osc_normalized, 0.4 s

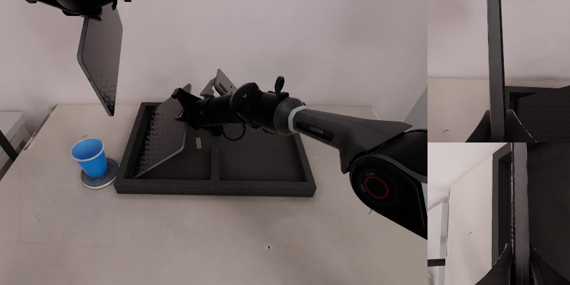R 507 85 107, 52 65 -54, -1 -63 -77, 8. L 484 208 349, 76 7 -65, 9 -100 -1, 8. Camera 10 11 512, 71 0 -70, 0 -100 1

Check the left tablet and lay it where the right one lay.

[0.005, 0.017, 0.000, -0.053, 0.002, 0.004, 0.16, 0.000, 0.000, 0.000, 0.000, 0.000, 0.000, 1.00]
